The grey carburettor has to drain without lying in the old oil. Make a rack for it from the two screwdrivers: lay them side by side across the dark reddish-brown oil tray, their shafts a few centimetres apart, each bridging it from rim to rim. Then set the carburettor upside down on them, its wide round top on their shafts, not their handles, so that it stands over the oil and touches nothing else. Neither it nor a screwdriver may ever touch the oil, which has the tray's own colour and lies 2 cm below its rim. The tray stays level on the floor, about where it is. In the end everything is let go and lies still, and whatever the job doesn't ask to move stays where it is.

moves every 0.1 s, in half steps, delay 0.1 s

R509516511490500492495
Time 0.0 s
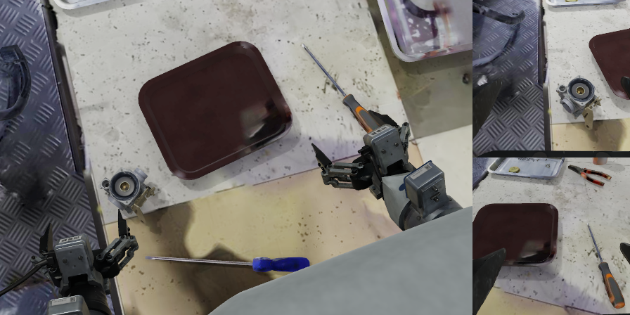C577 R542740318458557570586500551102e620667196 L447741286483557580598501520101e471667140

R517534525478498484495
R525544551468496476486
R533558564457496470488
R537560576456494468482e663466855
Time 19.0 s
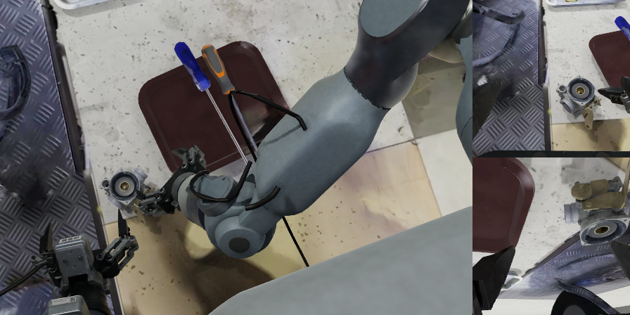C577 R466770301447574540438498422093e557656322 L447741286483557580598501520101e471667140

R485518450510496508508
R489518482
R494508506e518520489
R496502501e522518491
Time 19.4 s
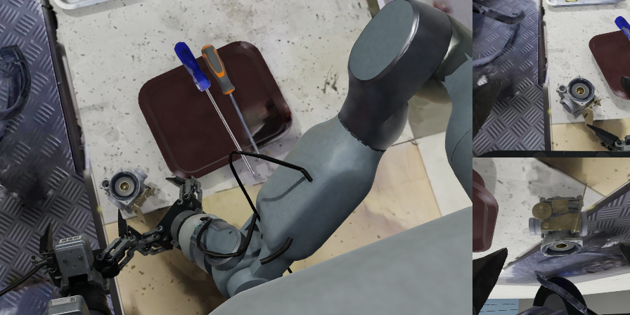C577 R464773295443571543440500420100e556665316 L447741286483557580598501520101e471667140

hold
hold
hold
hold
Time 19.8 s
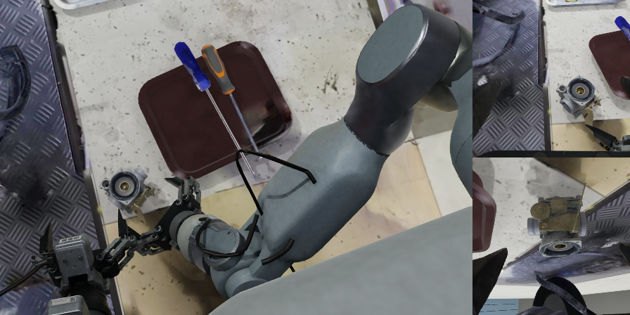C577 R464773295444571543439500421100e558668315 L447741286483557580598501520101e471667140

R490512509
R481526519501500503500
R466544531505498504500e509540469
R460556537505498504500e510550459
R470556536
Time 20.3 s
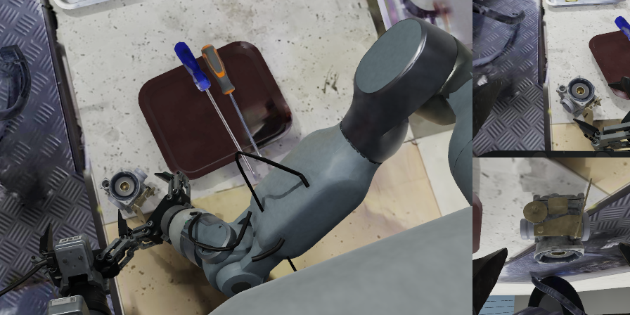C577 R457781300441569543441499419100e558672311 L447741286483557580598501520101e471667140

R472542531
R479524518e503526473
R488514511e515526476
R498510506499502502460
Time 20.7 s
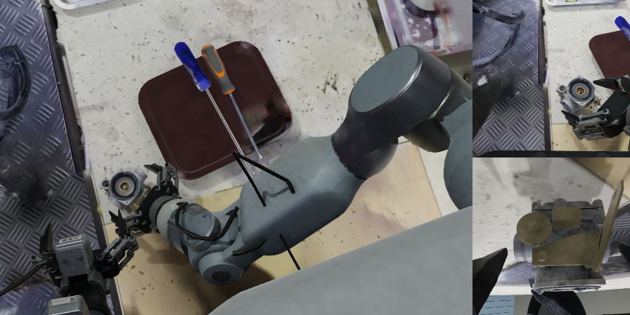C577 R453787304441568544440500420100e558677306 L447741286483557580598501520101e471667140

R499504504501500503460
R501502503500500500460
R500502500500500500460e506506494
R500500500500500500460e506506494
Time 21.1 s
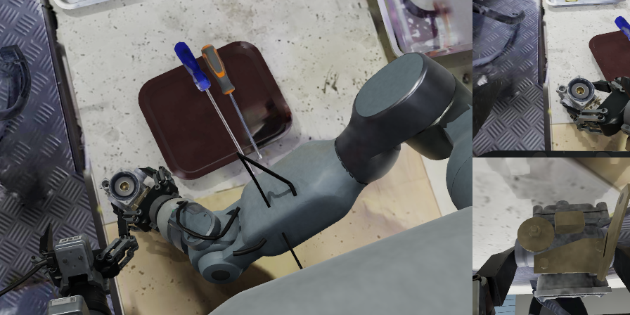C577 R453787304441568544441500420077e560679305 L447741286483557580598501520101e471667140

R501502498500502500460
R501482498
R503462499
R525438502494498492490
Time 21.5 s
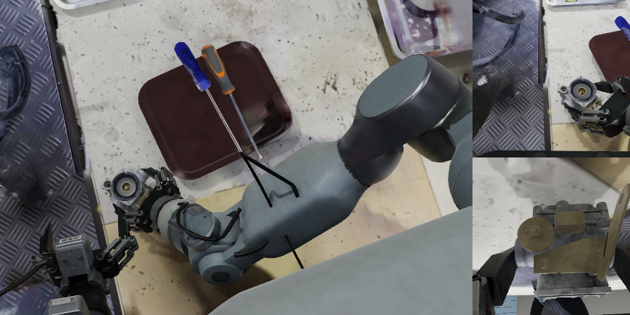C577 R455785304442569544440501420077e563678307 L447741286483557580598501520101e471667140

R546424503490496486490e565460544
R580432509484496478490e585452547
R604450504478496471490
R616460508477496469490
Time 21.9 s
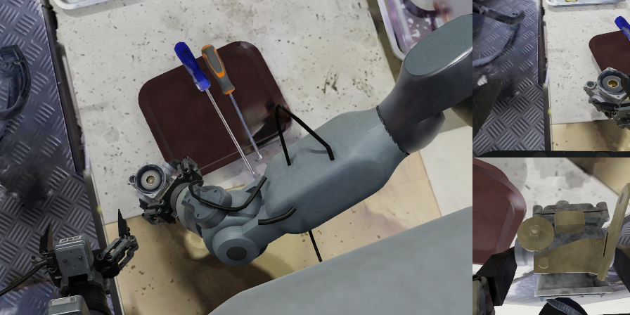C577 R474777304457584533442503419077e576669315 L447741286483557580598501520101e471667140

R614464512480496468490
R614474512480494468490
R616482515478494467490e559448518
R621492517478494467490e552452514
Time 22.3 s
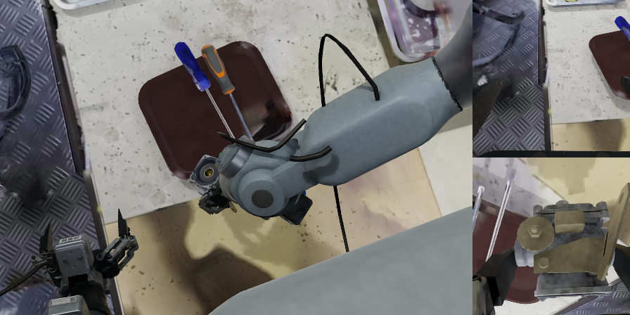C577 R502774305481597516446503416077e588657321 L447741286483557580598501520101e471667140

R619500516477494469490
R623510517478494467490
R628518521478496465490
R607526520483496471490e484460522
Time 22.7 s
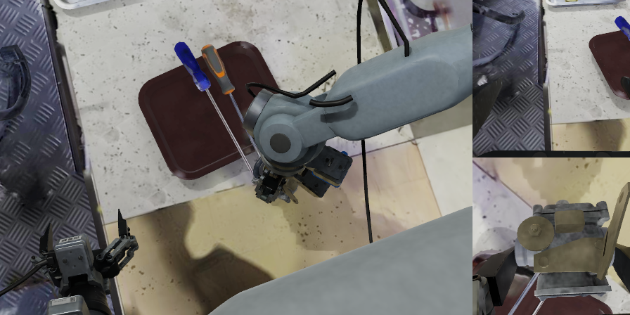C577 R528776306506600496450500413077e594649324 L447741286483557580598501520101e471667140

R586532519484498478490e469466523
R548528519494496487490
R520524515500500494490
R497512501e476494509
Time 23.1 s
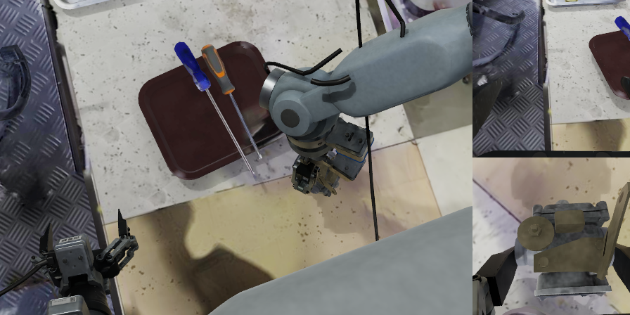C577 R540782308517598490451499413077e591645326 L447741286483557580598501520101e471667140

R496504499e482488509
R499498508
R497498508
R497498503
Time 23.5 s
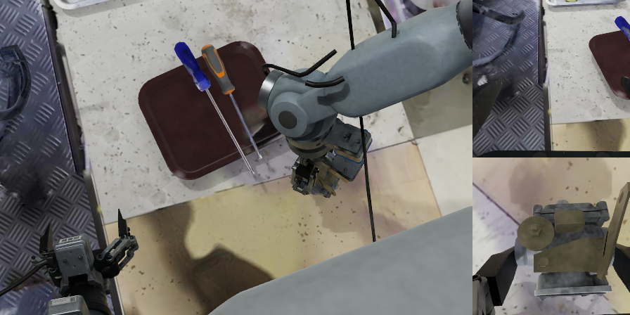C577 R540783308517598489451499413077e588644327 L447741286483557580598501520101e471667140

R497498503
R497498503
hold
hold
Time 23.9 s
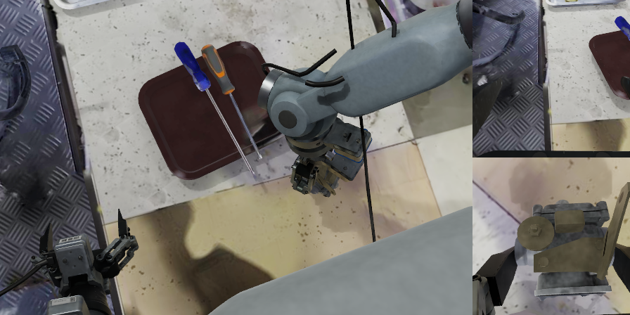C577 R540783308517598490451499413077e588644327 L447741286483557580598501520101e471667140

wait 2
R498510499501500503490
R498520499502500505490
R504528495e474494508
R506528496e458490511
R507520505
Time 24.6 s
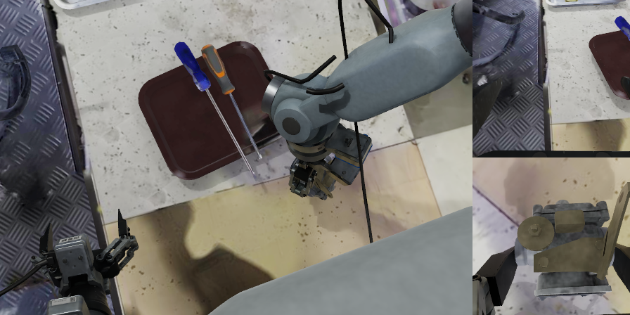C577 R539787307514599490451498413077e585644327 L447741286483557580598501520101e471667140

R507516509
R504512501e468486508
R503510497e460482512
R504504506503498499524
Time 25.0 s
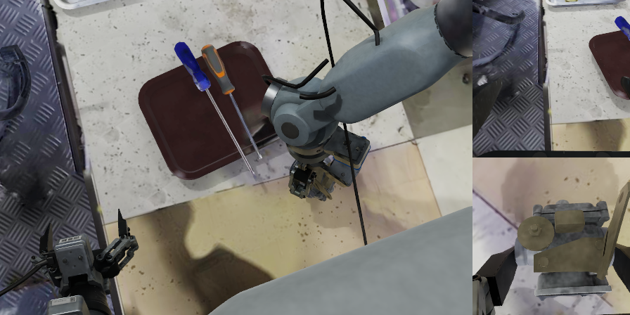C577 R539790307514599490451498413077e580643329 L447741286483557580598501520101e471667140

R507502509503498499524
R503502503501500498521e483490505
R503502499500500500508e483492505
R503502503
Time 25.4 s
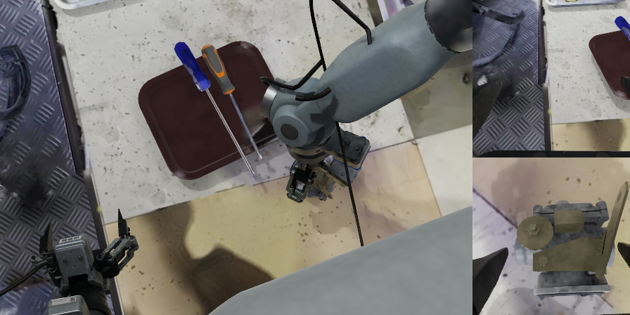C577 R539790308514599491451499413100e577641330 L447741286483557580598501520101e471667140

R506502500
R503502497
hold
hold
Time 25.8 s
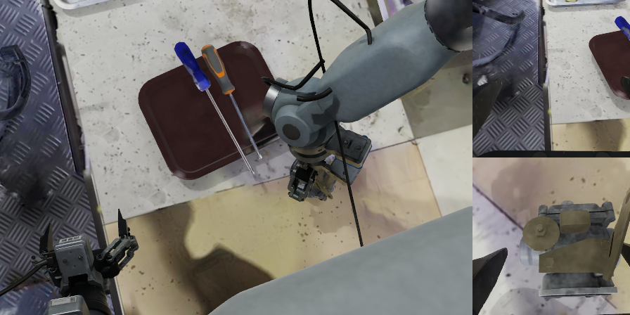C577 R540790308514599491451499413100e577641330 L447741286483557580598501520101e471667140

hold
hold
R497498501506500508500
R496498501511500518500
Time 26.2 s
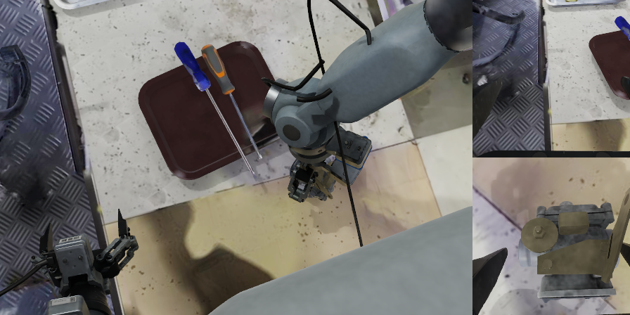C577 R538790309511599493451499413100e580640329 L447741286483557580598501520101e471667140

R503498497517500531500
R502498494523500544500
R508498484522502546500
R508498477520502545500
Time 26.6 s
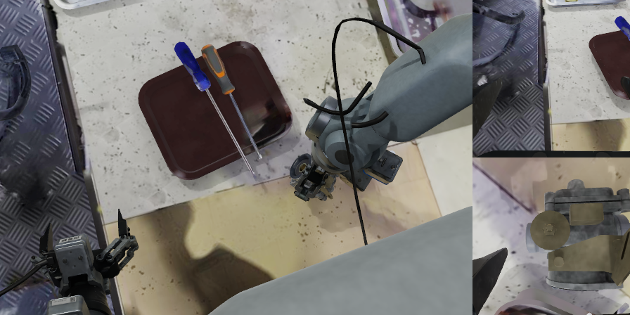C577 R537789311481598511451500413100e594640327 L447741286483557580598501520101e471667140

R507500481522502546500
R512502485523502544500
R515504486524502542500
R515506494525502543500
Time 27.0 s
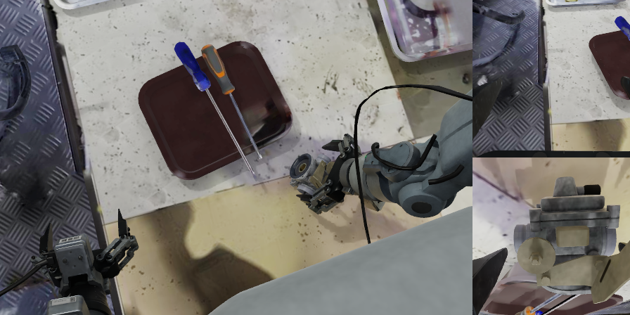C577 R535787310448581528451499413100e608647319 L447741286483557580598501520101e471667140

R515510493521502537500e549566437
R518512496519502532500e549562432
R514508503514504522500
R512510502509502511500
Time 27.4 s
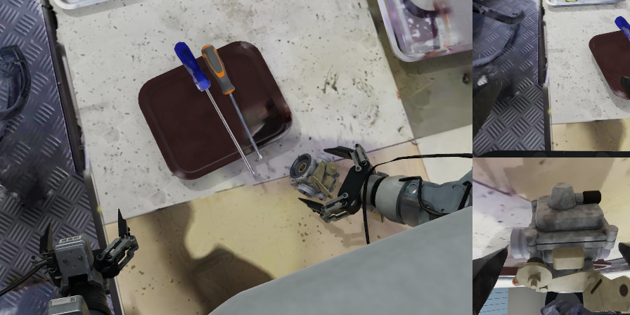C577 R536787309431561538451499413100e615657309 L447741286483557580598501520101e471667140

R504504501504500506500e522514474
R509506503
R506502502
R504502501
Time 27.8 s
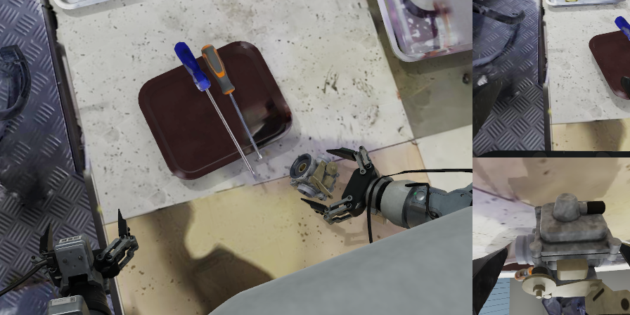C577 R536787309429559539451499413100e617660305 L447741286483557580598501520101e471667140

R504502501
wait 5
R498502499502504501494
R496502499505506504494
R493502495502504505460e523518465
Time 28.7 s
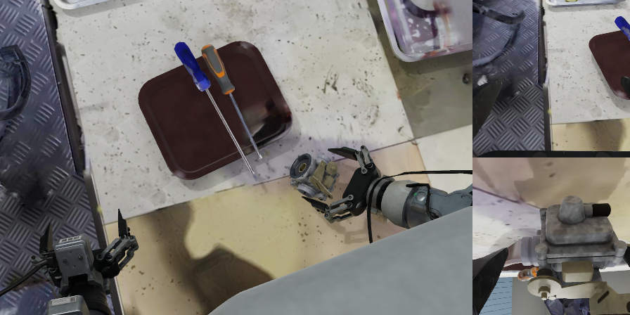C577 R536788309429557541450500414096e618661304 L447741286483557580598501520101e471667140

R500504500501502503460e526510469
R501502504502502501460
R497500501500500500460
R497500501500500500460
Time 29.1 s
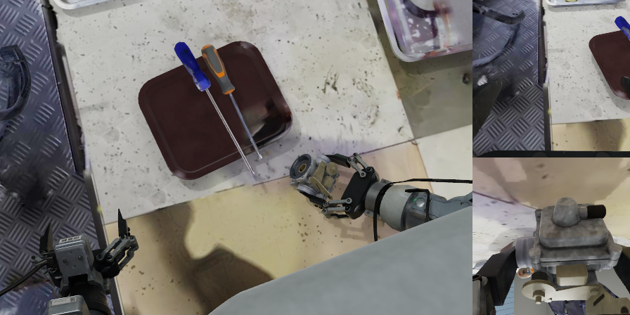C577 R536788309429556542449500414077e621663300 L447741286483557580598501520101e471667140

R497500501501500498460
R497480501
R497462501
R489444507488506511490e548464483
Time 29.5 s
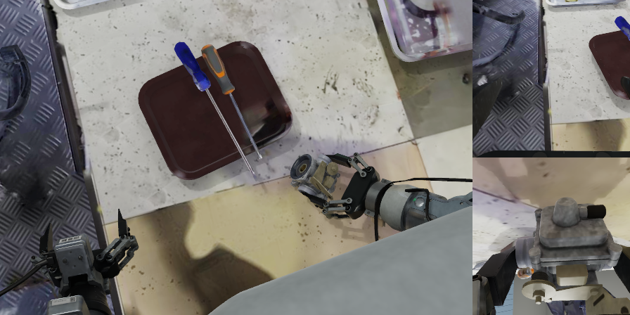C577 R537786309430558542449501414077e624660299 L447741286483557580598501520101e471667140

R476436509476510519490e553462474
R468450519463520527490
R459468522450524534490
R453472526448522533490
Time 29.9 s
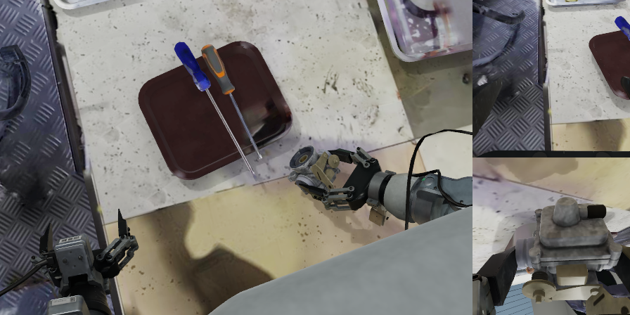C577 R533778310425557535441468426077e631656296 L447741286483557580598501520101e471667140

R460476535449522531490e517504476
R463478534448522528490e516510472
R466480531446524528490
R464478530447524526490
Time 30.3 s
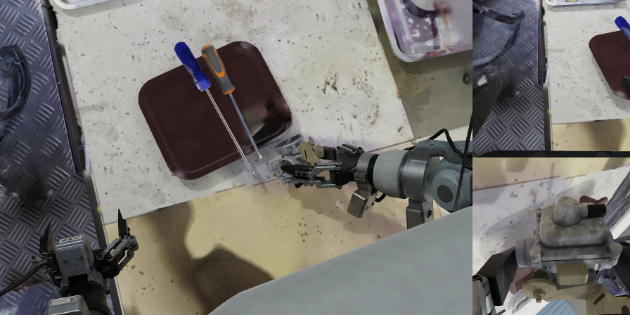C577 R526776315419554525441431459077e632656294 L447741286483557580598501520101e471667140

R460480529445522523490
R461480527442520522490
R460478531442518522490
R460478535442518520490
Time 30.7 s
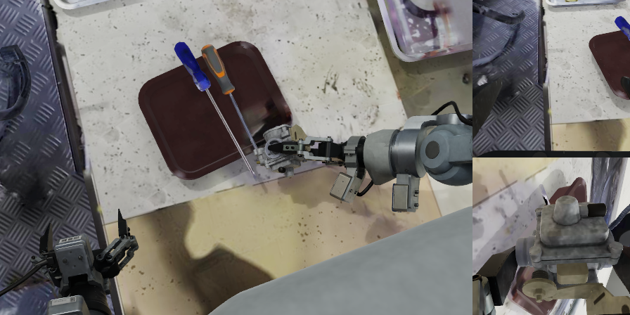C577 R519773318415550514450414504077e629659295 L447741286483557580598501520101e471667140

R461480533441518518490
R464480532440518513490e480520504
R464480532441518511490e477520505
R462480531439518513490
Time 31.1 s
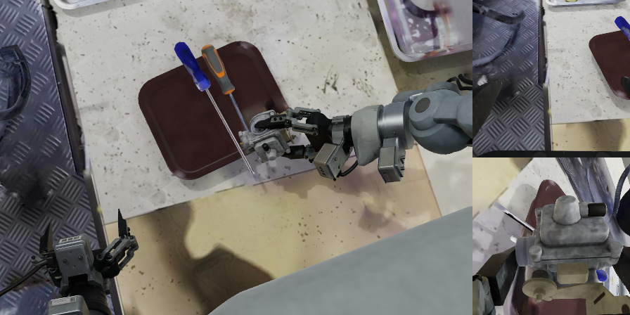C577 R513771322411546503462422550077e625662297 L447741286483557580598501520101e471667140

R461484527437514510490
R463482534440514507490
R465480534439514506490
R465482528437510504490
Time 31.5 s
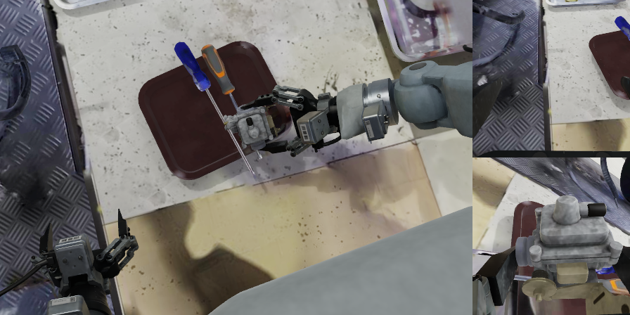C577 R506768326408540493474455585077e617666300 L447741286483557580598501520101e471667140

R464484526438508502490
R470490526451508502490e460530501
R478502522462506500490e464538488
R488512517478506501490
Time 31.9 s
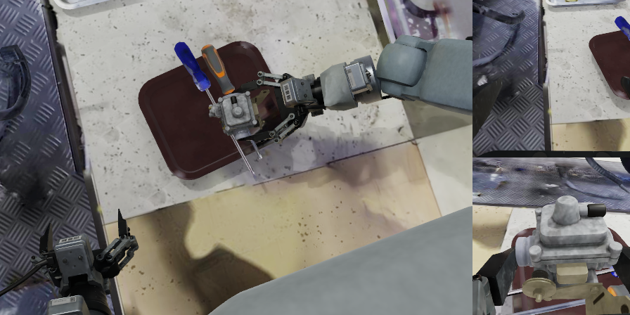C577 R500767329408535482478492597077e609670303 L447741286483557580598501520101e471667140

R494514513494502500490
R498508506
R496498505e499510491
R494494504e501508492
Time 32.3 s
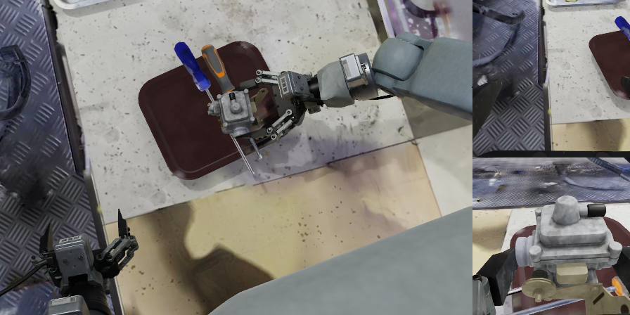C577 R500770330408535482479495598077e606673302 L447741286483557580598501520101e471667140

R492492504
R492494504
R493494502
R495494502
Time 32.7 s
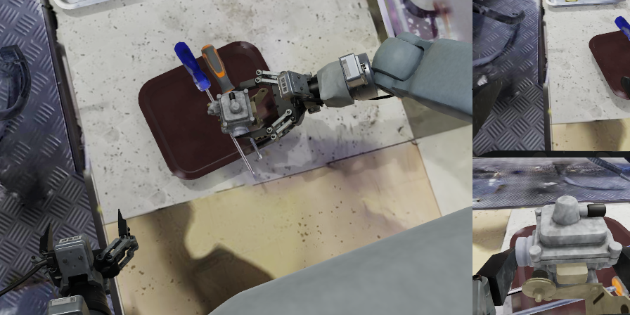C577 R500770330408535482479495598077e606674301 L447741286483557580598501520101e471667140

R497494503
R497496503
R497496501
hold
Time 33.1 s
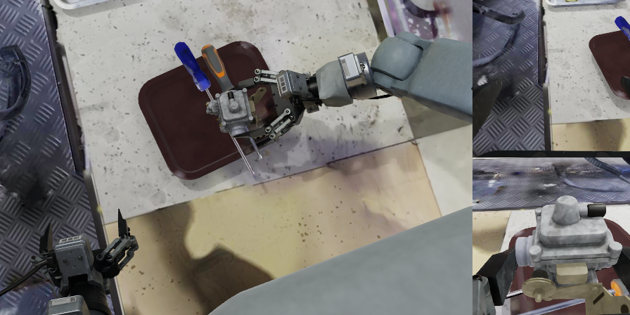C577 R499769331408534482479495598077e606674301 L447741286483557580598501520101e471667140

hold
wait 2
R501512503499500496490
R501522503499500489490
R501528503501500492490
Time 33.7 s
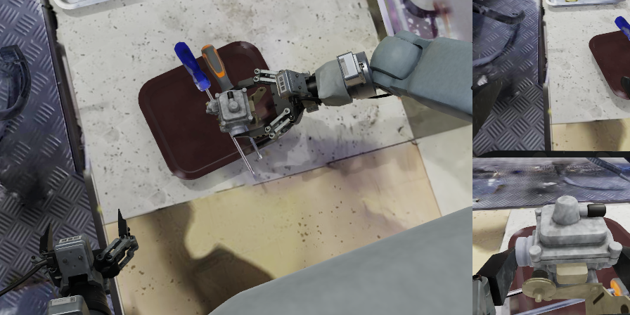C577 R499771331409538482479496598077e605675300 L447741286483557580598501520101e471667140

R499524497e486522485
R499522496e486526480
R503518499
R504514501
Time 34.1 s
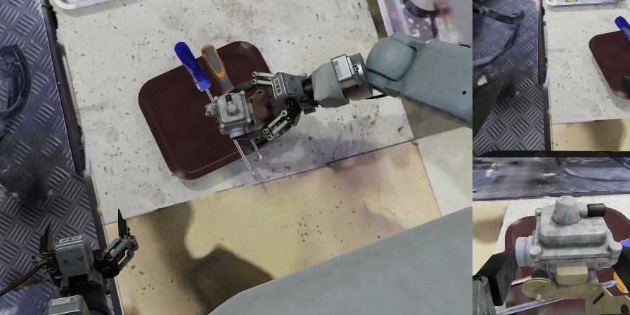C577 R499775331409538482479495598077e603677299 L447741286483557580598501520101e471667140

R503510497
R501506496500502500526
R501504496499500502526e499512485
R502504494498500499523e498512487
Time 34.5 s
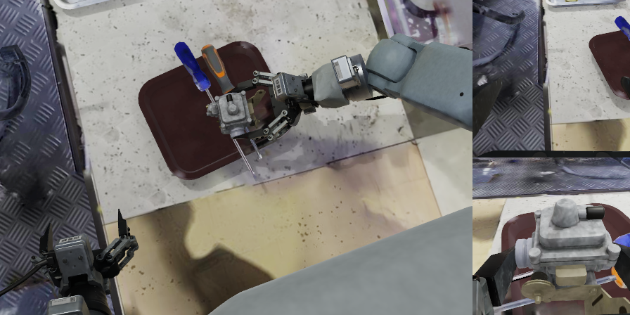C577 R499775332409537482479495598094e602678298 L447741286483557580598501520101e471667140

R506510496499502497508
R507510492
R503508492
R501506496
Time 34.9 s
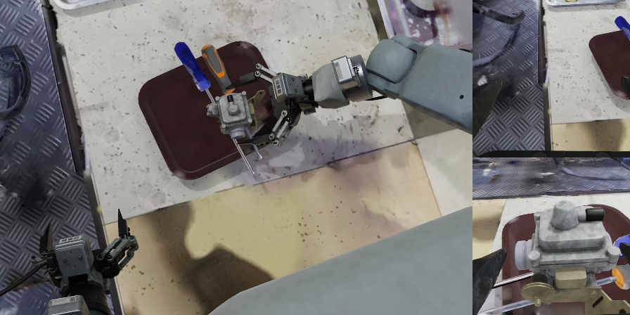C577 R499776331409538483480495598101e602679297 L447741286483557580598501520101e471667140

R503504499
R503502499
hold
R512490502
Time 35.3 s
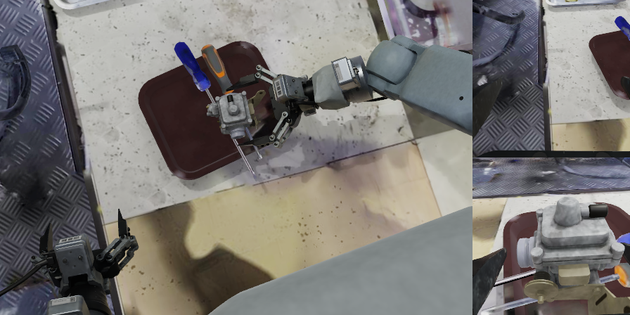C577 R499776331409538483479495598101e604678297 L447741286483557580598501520101e471667140

R521478505
R538448507
R545420505
R543400504e588452480
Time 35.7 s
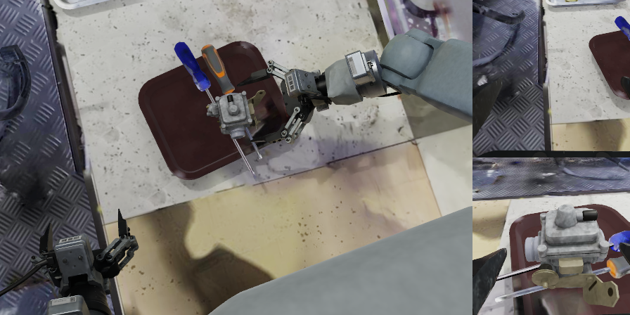C577 R508768332410539483480496598101e613673296 L447741286483557580598501520101e471667140

R533392503e581452475
R519414500
R511444498
R501476492
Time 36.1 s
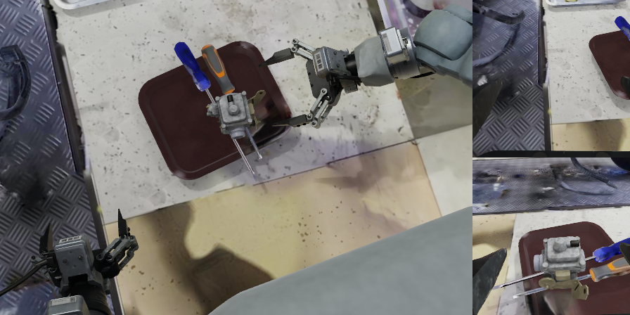C577 R513752333409539483480495598101e625665293 L447741286483557580598501520101e471667140

R499492496
R499498497
hold
hold
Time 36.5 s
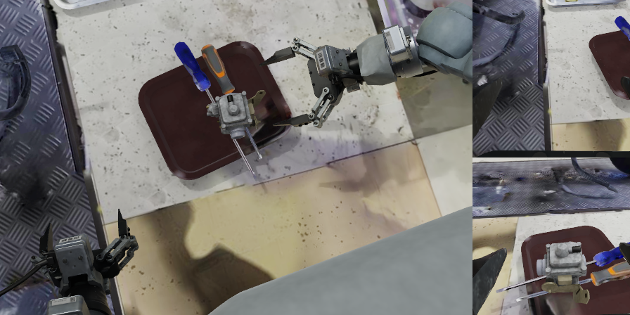C577 R513751333409538483480495598101e626664293 L447741286483557580598501520101e471667140

hold
hold
hold
hold
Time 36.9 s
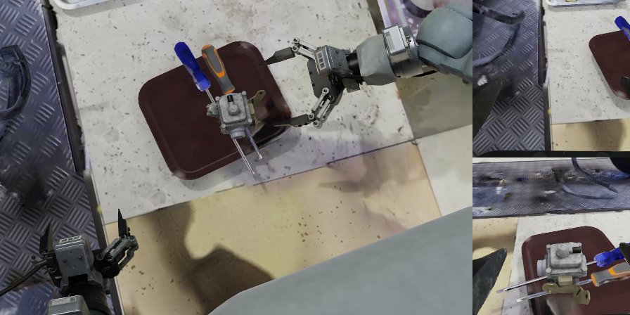C577 R513751333409538483480495598101e626664293 L447741286483557580598501520101e471667140

hold
hold
hold
hold
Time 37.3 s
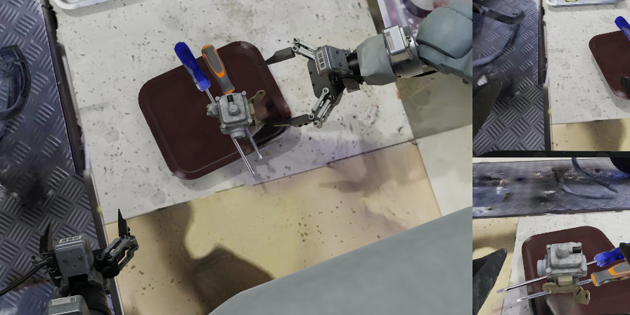C577 R513751333409538483480495598101e626664293 L447741286483557580598501520101e471667140

hold
hold
hold
hold
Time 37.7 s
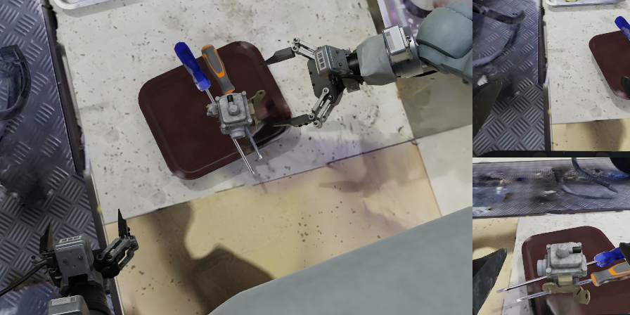C577 R513751333409538483480495598101e626664293 L447741286483557580598501520101e471667140

done
